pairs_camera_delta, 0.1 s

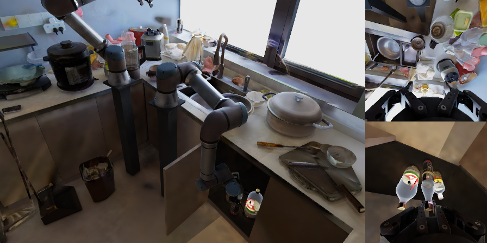R 382 443 1617, 36 23 91, -85 -33 42, 24. L -247 -805 1701, 30 47 83, -78 -38 50, 88. Camera 897, 2 -80 -60

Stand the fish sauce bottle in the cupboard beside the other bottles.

R: position x=+0 y=+1 z=+2 rotation rx=+0.1 ry=+0.1 rz=+0.1 grip=-12 | L: position x=+0 y=+0 z=+0 rotation rx=+0.0 ry=+0.1 rz=+0.0 grip=+1
